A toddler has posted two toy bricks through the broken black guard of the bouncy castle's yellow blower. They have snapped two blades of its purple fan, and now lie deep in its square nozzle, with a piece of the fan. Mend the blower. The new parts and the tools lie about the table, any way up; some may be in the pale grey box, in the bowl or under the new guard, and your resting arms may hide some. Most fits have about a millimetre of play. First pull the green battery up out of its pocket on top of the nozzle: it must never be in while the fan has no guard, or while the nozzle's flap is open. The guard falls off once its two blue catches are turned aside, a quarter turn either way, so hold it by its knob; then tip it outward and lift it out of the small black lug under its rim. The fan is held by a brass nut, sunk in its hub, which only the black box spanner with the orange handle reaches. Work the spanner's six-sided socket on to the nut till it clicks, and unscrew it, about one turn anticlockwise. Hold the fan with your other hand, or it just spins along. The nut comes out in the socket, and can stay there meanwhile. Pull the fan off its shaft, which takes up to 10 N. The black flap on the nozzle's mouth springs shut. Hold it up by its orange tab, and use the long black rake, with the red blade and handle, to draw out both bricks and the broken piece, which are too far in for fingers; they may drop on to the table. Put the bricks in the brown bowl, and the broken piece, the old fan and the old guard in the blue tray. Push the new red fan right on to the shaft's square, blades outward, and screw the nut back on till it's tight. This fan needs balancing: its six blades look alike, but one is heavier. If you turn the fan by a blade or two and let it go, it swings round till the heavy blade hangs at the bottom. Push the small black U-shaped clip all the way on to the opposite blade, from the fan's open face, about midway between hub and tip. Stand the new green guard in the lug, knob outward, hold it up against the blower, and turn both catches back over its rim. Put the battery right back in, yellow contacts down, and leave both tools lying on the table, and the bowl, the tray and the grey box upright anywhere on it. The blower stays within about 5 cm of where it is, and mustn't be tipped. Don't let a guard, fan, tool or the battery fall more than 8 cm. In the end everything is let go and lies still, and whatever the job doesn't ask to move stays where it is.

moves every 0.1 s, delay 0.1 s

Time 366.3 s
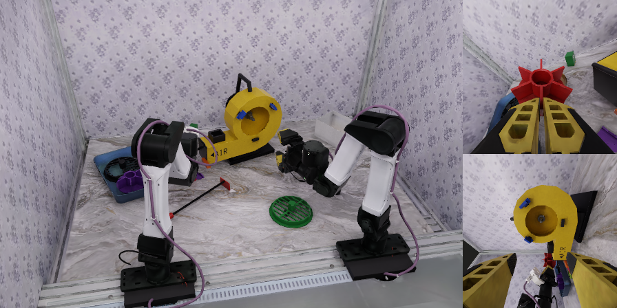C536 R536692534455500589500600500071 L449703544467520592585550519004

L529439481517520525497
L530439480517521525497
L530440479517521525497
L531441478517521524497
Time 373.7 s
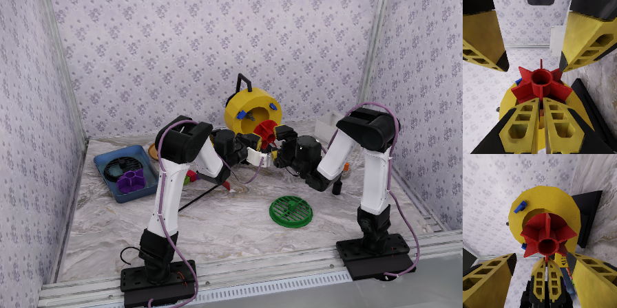C536 R533692542458501591498600498071 L523695543566505575498600495004

R496504504 L500491499
R497504504 L500491499
R497503504 L500492499
R497503504 L499492499
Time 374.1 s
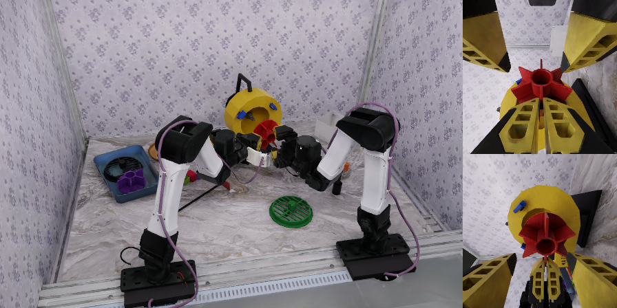C536 R533693542457501590498600498071 L523694543566504575498600496004

R497503504 L499494500
R497503504 L499496500
R497503504 L499497500
R497503504 L499497500
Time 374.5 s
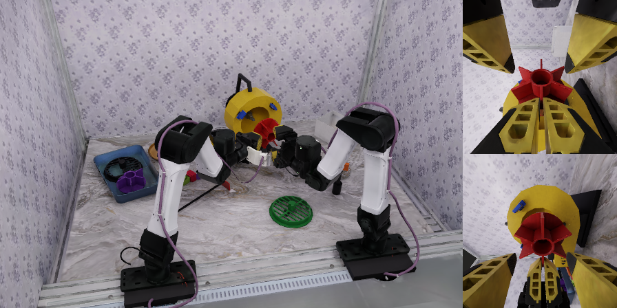C536 R533693542457502590498600497071 L523694543566503575498600497004

R498502503 L499497500
R499503501 L499497500
L499497500
L499497500
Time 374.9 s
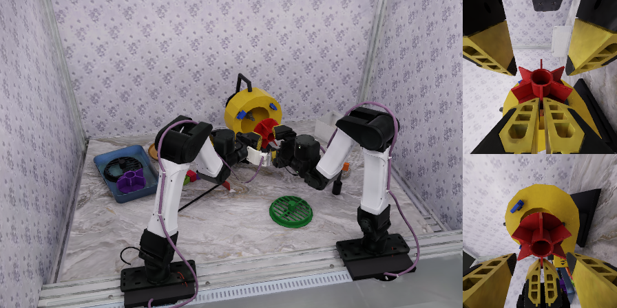C536 R533693543457503590498600496071 L523693543566503575498600497004

L499498500
hold
hold
hold
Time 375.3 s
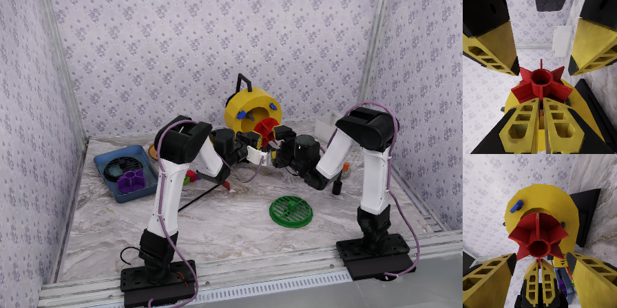C536 R532694543457503590498600496071 L523693543566503575499600498004

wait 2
R498499505
R497498508501501500500
R496497510
R497499506
R498499505501501499500
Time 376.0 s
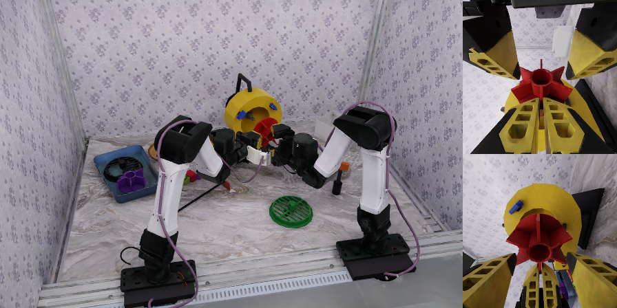C536 R531693545457502590497600496071 L523693543566503575499600498004

R498499506
R498499508502501498500
R498498508502501498500
R499499505502501498500
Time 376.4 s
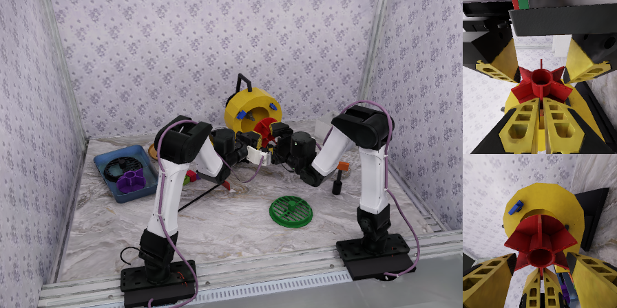C536 R530693548458502591497600496071 L523693543566503575499600498004

R499498502
R500498501
R500498500
R500498500
R500497500
R500498500
R500497500
R500497500
R500497500
R500498500
R500497500
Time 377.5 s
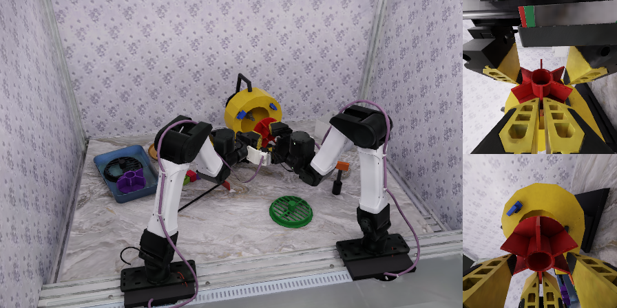C536 R530693548458502591497600497071 L523693543566503575499600498004

R500497500
R500497500
R500498500
R500498500
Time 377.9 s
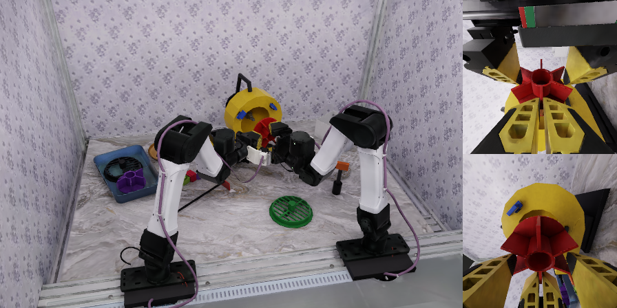C536 R530693548458502591498600497071 L523693543566503575499600498004

R500498500
R500498500
R500498500
R500497500
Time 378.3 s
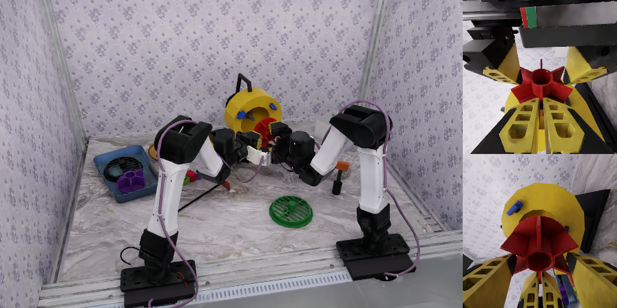C536 R530693548458502591499600497071 L523693543566503575499600498004

R500497500
R500497500
R501497500
R501497500
R501497500
R501497500501500501460
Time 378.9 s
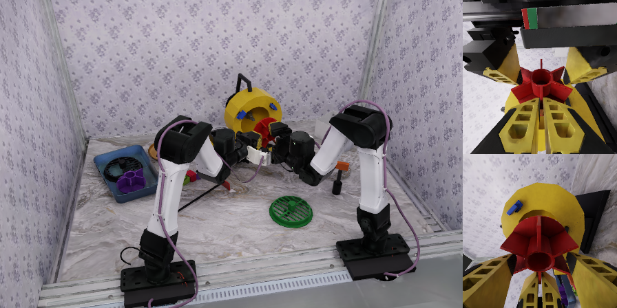C536 R530693548458502591500600498071 L523693543566502575499600498004

R501497500501500501460
R499500499500500500460
R500501499500500499460
R501501499500500500460
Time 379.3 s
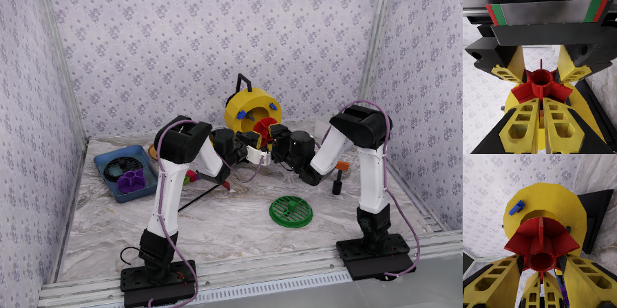C536 R530692548458501591499600498050 L522693543565502576499600498004

R500501499500500500460
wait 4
L501501499499500500521
L501501499499500500521
L501501500499500500516
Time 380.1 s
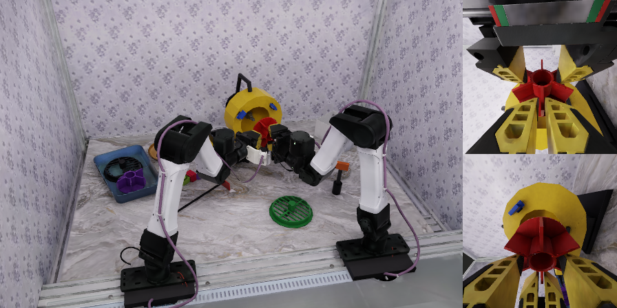C536 R530693548458502591499600498050 L522692543566501576499600499023

R500497499 L501504500
R500497499 L500506500
R500497499 L500506500
R501497499 L493506491
R501497499 L485506483
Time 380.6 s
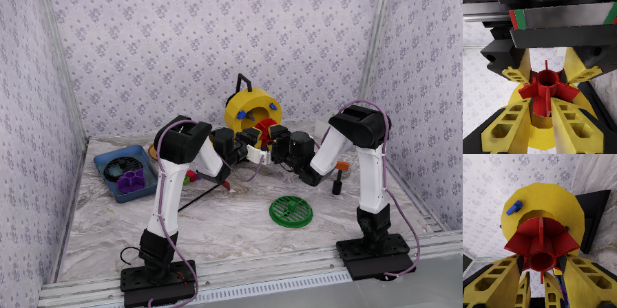C536 R530693548458502591499600498050 L522691543566501575500600499024

R500497499 L479508479494499496500
R500497499 L478510481491497491500
R501497499 L482513491487495485500
R501497499 L483515499483493481500
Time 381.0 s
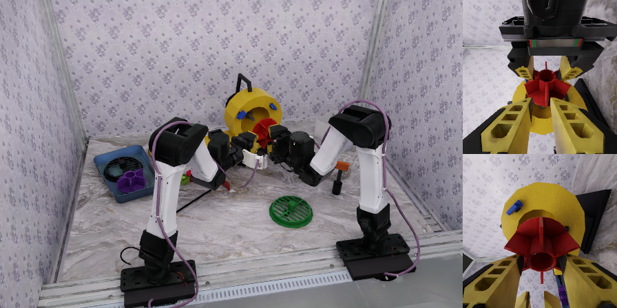C536 R530693548458502591499600498050 L519691535566499575505600497024

R501497499 L485516507481491479500
R501497499 L485521509478490478500
R501497499 L485528511476489478500
R501497499 L486535512474489478500
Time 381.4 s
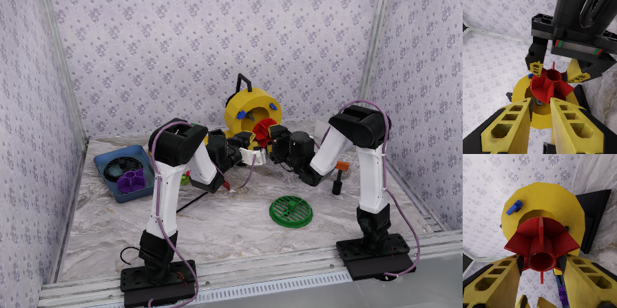C536 R530693548458502591499600498050 L517688536563493577526596487024

R499497502502500496490 L486540513473488478500
R497497504504499491490 L487542514473488478500
R496497507506499488490 L488540513473488478500
R494496510507499486490 L489538513474489478500
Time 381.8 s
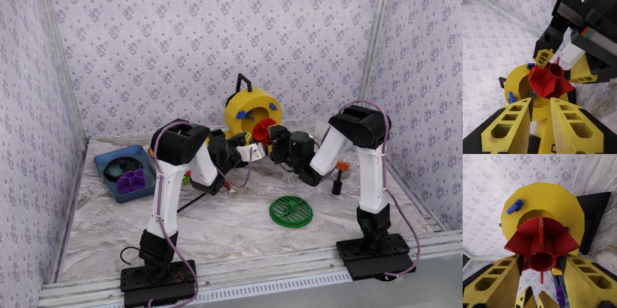C536 R530694548458502591505600500050 L515692538557495582547584473024

R493495513508499486490 L489536513475489478500
R492497513507498485490 L489537514475489478500
R492500513507498484490 L490537514475489478500
R492501512507497483490 L491536515475488478500
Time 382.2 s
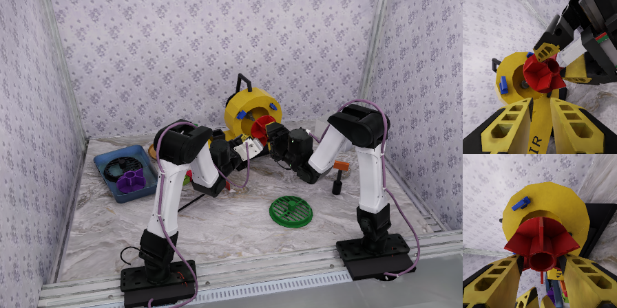C536 R529692551458500591519598508050 L513695540551497586565566463024

R491501513507497483490 L491536515474488478500
R491501512506497483490 L491540515473489479500
R491500512506497484490 L490544515472489480500
R491500512506497484490 L490546514472489480500
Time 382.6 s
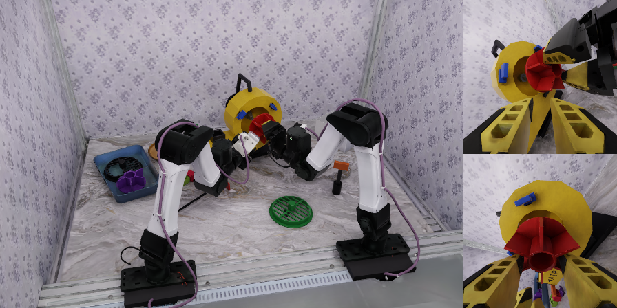C536 R527691554457501590533593515050 L512695542546498589580543459024

R493502510505497488490 L491544512476490487500
R494503508503498492490 L491544511477490488495
R496503505501498496490 L492543511477491487495
R496501505 L492541510479491489500
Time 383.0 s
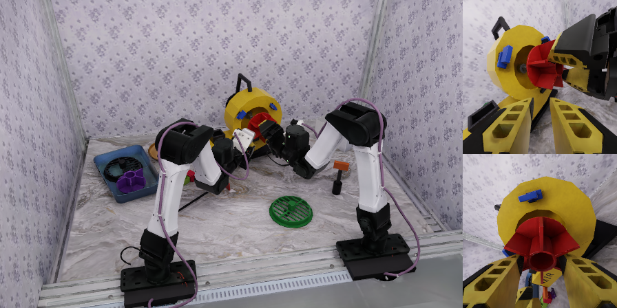C536 R526692555456502590542589519050 L511698544542503591588523458020

R496499505 L492542510478491488500
R497499505 L491544510477490487500
R497499505 L491543509478491489500
R497499505 L492540508482492494500
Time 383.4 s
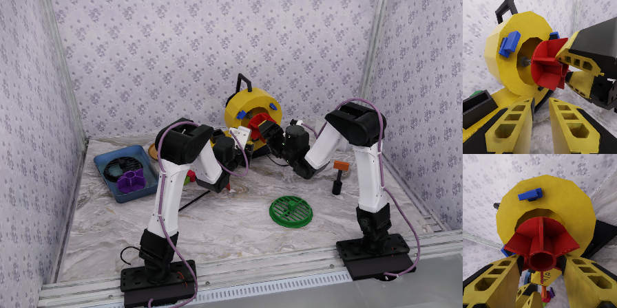C536 R526692555455502589542589519050 L511699545541507591591507459020

R497499505 L492539506485493499500
R497499505 L492536506487494501500
R497499504 L492535506489494502500
R498501502 L492533506489494503500
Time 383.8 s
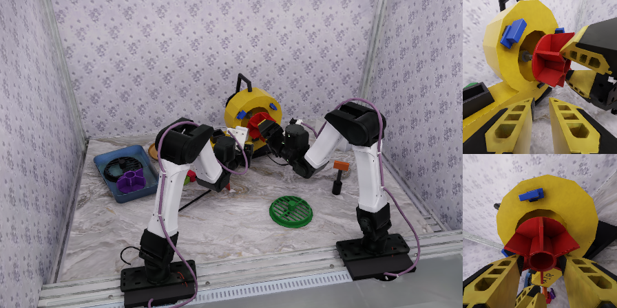C536 R525691556455501589542589520050 L511701545540510591592500460020

L493533506490495503500
L493533506490495504500
L493532506490495503500
L493532505490495503500
L493533505490495504500
L494533505490495504500
L493533505490495504500
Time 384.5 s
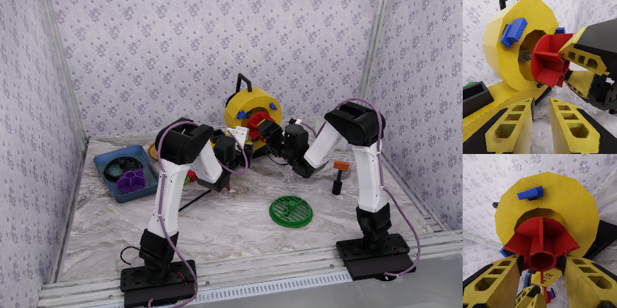C536 R525692556454502589542589520050 L511701545540510591592499460020

L493532505490495504500
L493532505490495504500
L493532505490495504500
L493532505490495504500
L493531505491495503500
L494529504491495503500
L494526504492496503500
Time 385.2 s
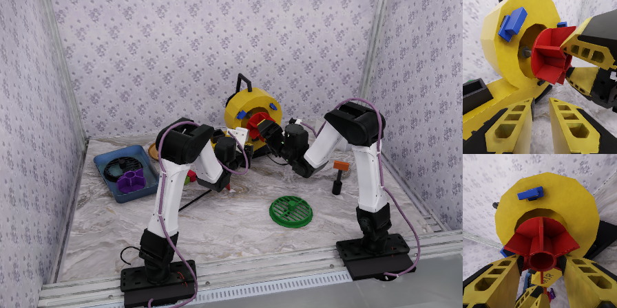C536 R525692556454502589542589520050 L510703546539512591592499461020

L494524504493496503500
L494523503493496503500
L495523503493496503500
L495523503493496503500
L495523503493496503500
L495523503493496503500
R499500503 L495523503493496503500
R497499505 L494522503494496502500
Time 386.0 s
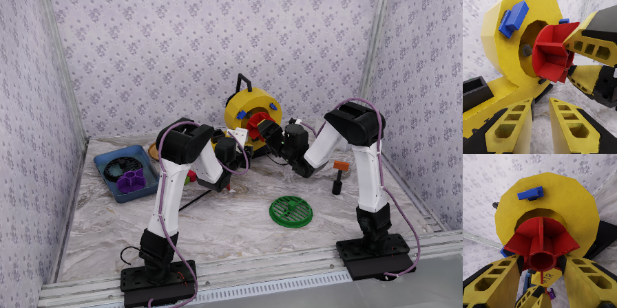C536 R525692556454502589542589520050 L510703546538513592592499462020

R496499508501501500490 L494522503494496502500
R496500508 L495522503494497502500
R498501505 L495522503494497502500
R499501505 L495522503494497502500
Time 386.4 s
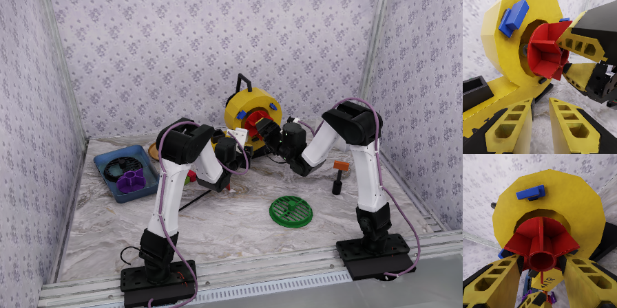C536 R523692559455501589542589520050 L510704546538513592592499462020

R498500506 L496521503494497502500
R498499505 L496521503494497502500
R499501503 L496518502494497502500
L496514502495497502500
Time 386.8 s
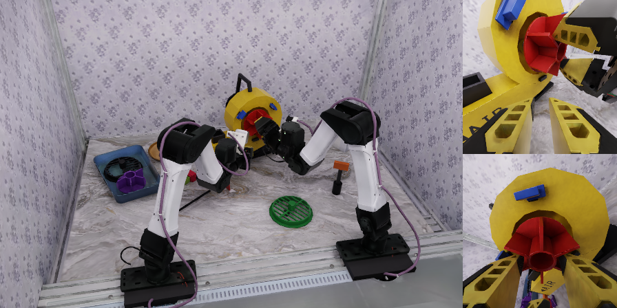C536 R523692560455500589542589521050 L510706546538515591593499462020

L496514502496497502500
L496513502496497502500
L496513502496497502500
L496513502496497502500
L496513502496497502500
L496512502496498502500
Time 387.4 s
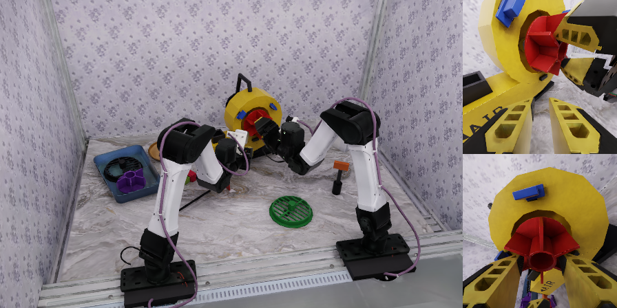C536 R523692560455501589542588520050 L510706546537515592593499463020

L497512502496498501500
L498510501497499501500
L499507501
L499506501
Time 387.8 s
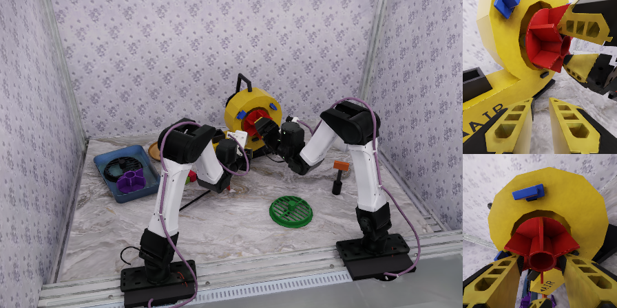C536 R523692560455501589542588520050 L509708546536517592593499464020

L499505501
L499505500
L499506500
L499506500
L499505500
L499505500
L499506500
L499506500
L499506500
L499506500
L499506500
L500505500
L500503500
hold
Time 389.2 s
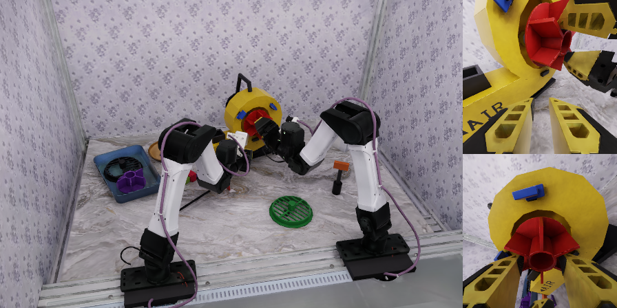C536 R523692560455501589542588520050 L509709546536518592593499464020

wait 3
R499500501
R499500502500501501490
R498500504
R498500504
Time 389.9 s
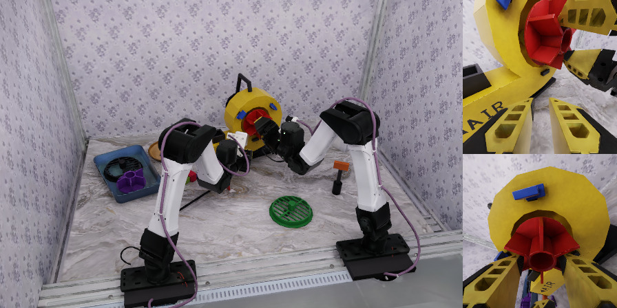C536 R523692561455501589542588520050 L509709546535519592593499464020

R499500504
R499499505
R500500500500500500490
hold
R501500499
R501500498
R501500497
R502500497
R502500496
R503500495
R503500494
R503500494
R503500495
R503500496
R504500497
R504500498
R504500498
R504500498
R503500498
R503500498
R504500498
R504500498
R504500498
R503500498
R505500496
R506500494
R506500494
R506500494
R506500494
R506500494
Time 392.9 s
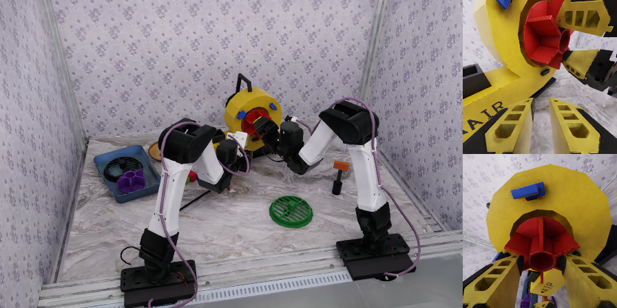C536 R523693561455501589542588520049 L509709546535519592593499464020

R505497495
R503497496
R501495498
R500492499
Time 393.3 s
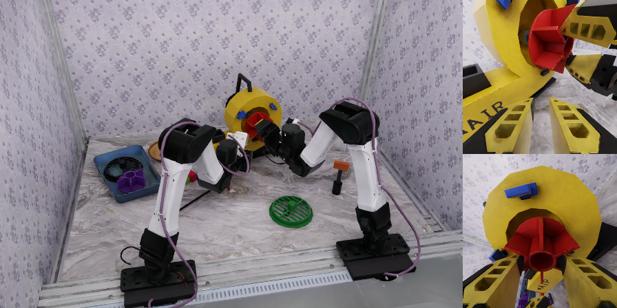C536 R524694560455502589543588519049 L509709546535519592593499464020

R500492499
R500492499
R500491499
R500491499
R500492499
R500492499
R500492499
R500492499
R500492499
R500493499
R500495499
hold
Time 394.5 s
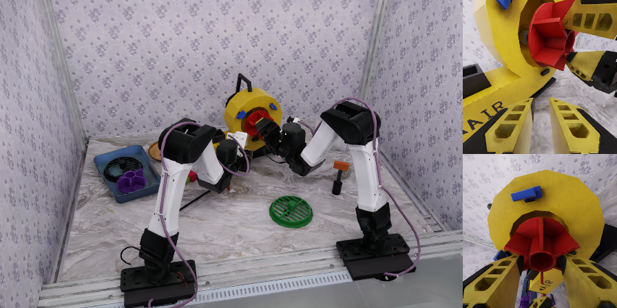C536 R524692560455501589542588520049 L509709546535519592593499464020

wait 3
R499501501
R498501503
R497501504
R497501506500501500490
R496501507
R495501509
R495501511
R494501512501501501490
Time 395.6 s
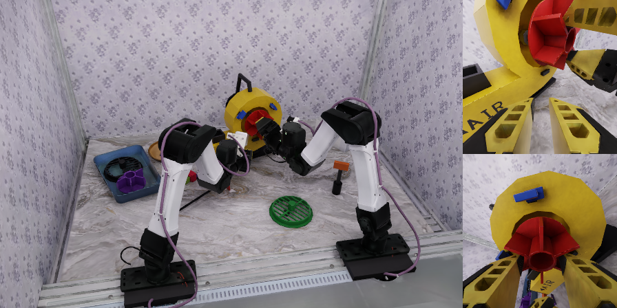C536 R524691560455500589542589521049 L509709546535519592593499464020

R494503512
R494506512
R494506512
R494506512
R500500500
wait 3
R502502496499500499490
R504503492
R505503489
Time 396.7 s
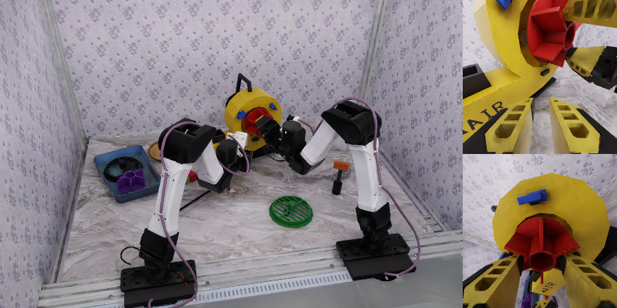C536 R524691560455500589541589521049 L509709546535519592593499464020

R503500492
R501499493500499500490
R501498492
R501499490500499500490
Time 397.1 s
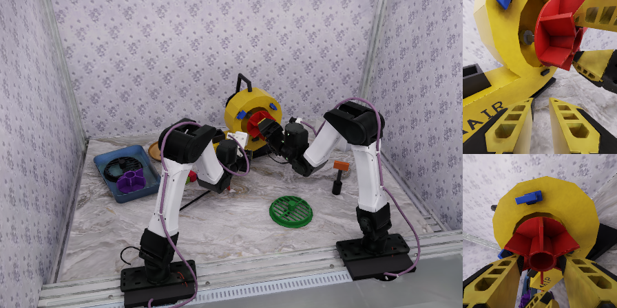C536 R526692558455502589543588520049 L509709546535519592593499464020

R501499490
R500498492500499500490
R499498494
R498498496
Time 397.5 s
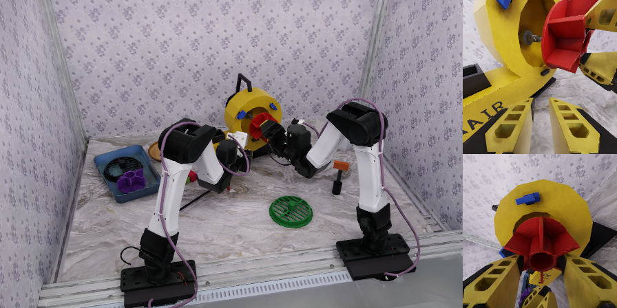C536 R528692556455502589543588519049 L509709546535519592593499464020

R497499497
R497500497
R497499497
R497500497
R497499497
R497500497
R497500497
R497500497
R497500497
R497500498
R497499498
R497499498
R498499499
R498499499
R498499499
R498499499
R498499499
R498499499
hold
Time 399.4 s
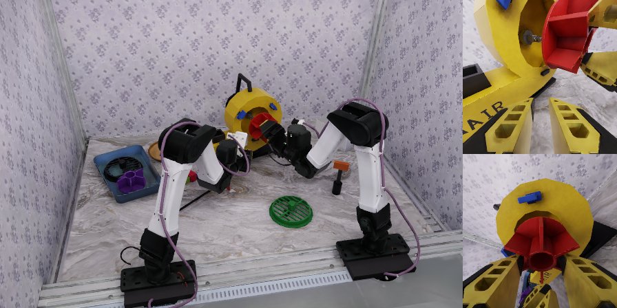C536 R527692555455502589543588520049 L509709546535519592593499464020

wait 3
R499499504
R498499507500500502490
R496499509
R494499512500501503490
R492500514500501503490
R492503516499501503490
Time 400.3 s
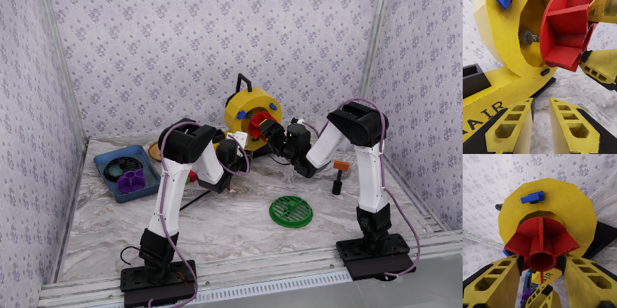C536 R526689556454500589541589521049 L509709546535519592593499464020

R495509514498501502490
R495513514497501502490
R494513514497501503490
R494511514497501503490
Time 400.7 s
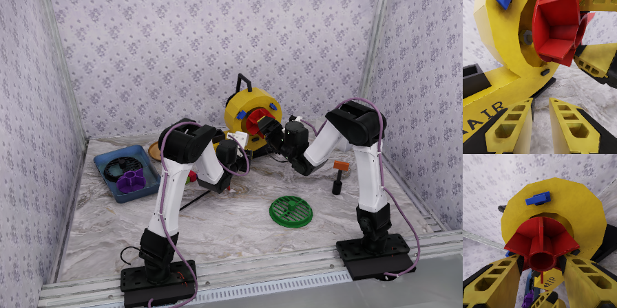C536 R524689558454499589541589522049 L509709546535519592593499464020

R496510512497501502490
R498509509497501502490
R498511509497501501490
R498511509497501501490
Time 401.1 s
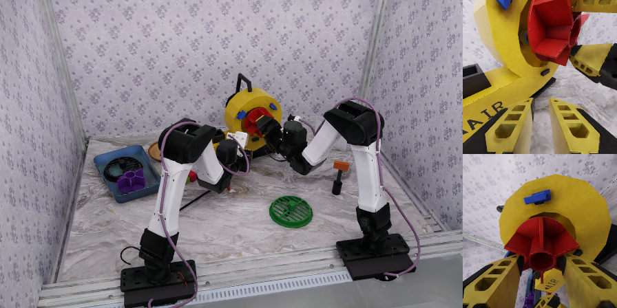C536 R524689559454499589540589522049 L509709546535519592593499464020

R498511509
R498511509
R498511509
R500511507
R501509504
R502505503
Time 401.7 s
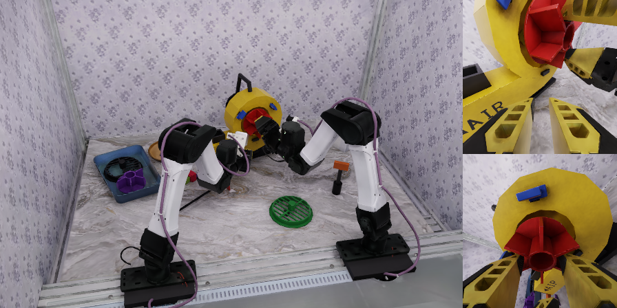C536 R523691560454500589539590520049 L509709546535519592593499464020

R502502503
R502502503
R502502503
R502502503
R502502503
R502503502
R501503501
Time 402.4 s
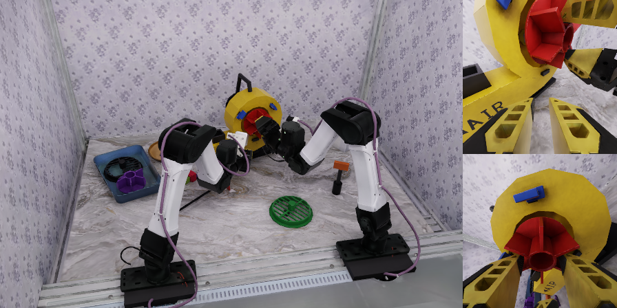C536 R523691561455500589539590519049 L509709546535519592593499464020

R500503500
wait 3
R500502500
R501503501
R500502501
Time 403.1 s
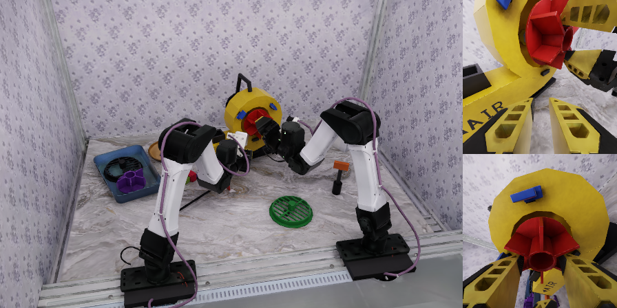C536 R523692561455501589539590519049 L509709546535519592593499464020

hold
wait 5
R500499501
R499498502
R498499503
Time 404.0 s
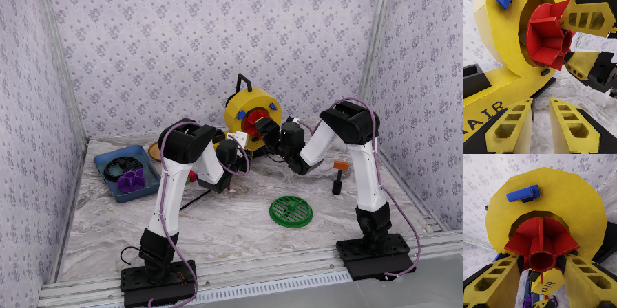C536 R523692561455501589539590519049 L509709546535519592593499464020

R498499504
R497500504
R498500504501500500490
R498501504
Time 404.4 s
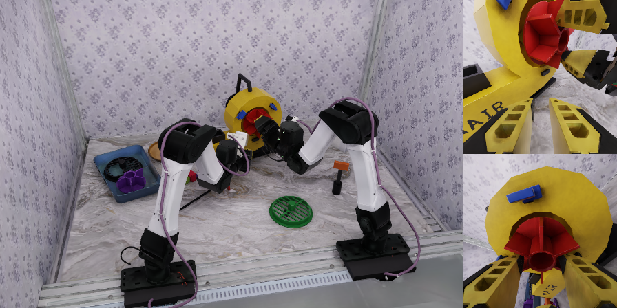C536 R522692563455500590539590519049 L509709546535519592593499464020

R498501504
R499500502
hold
hold
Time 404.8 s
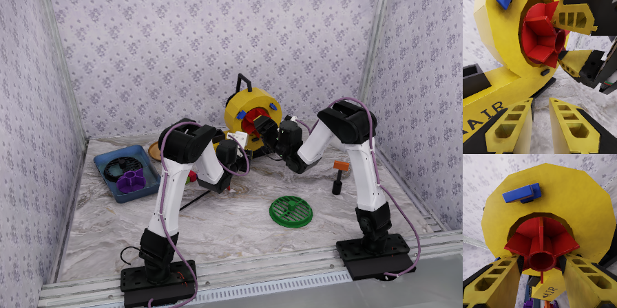C536 R522692564456500590539590519049 L509709546535519592593499464020

hold
R498500502
R497500505501500501490
R496500507
R496500507
R497500505
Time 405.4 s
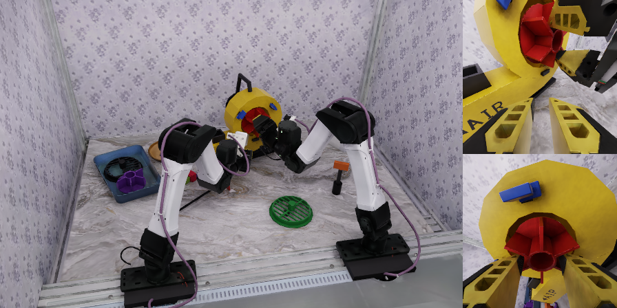C536 R521692565456499590538590520049 L509709546535519592593499464020

R498500503
hold
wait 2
R499500503497500506490 L499498500498499492500
R498500504494500512490 L499495500496498484500
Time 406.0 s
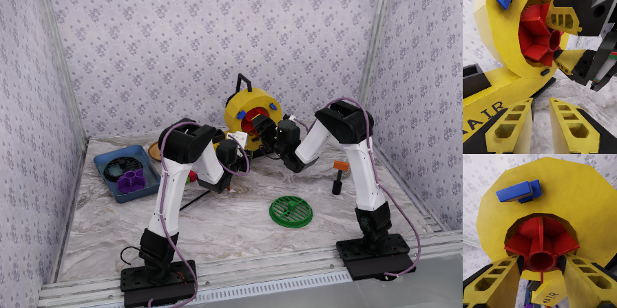C536 R521692566456499590537591520049 L509709546535519592593498464020

R497500505491499516490 L499492499494498477500
R497500506490499518490 L498489499493498473500
R496500506489499519490 L497487499494497471500
R496499506489499519490 L496484499494497470500
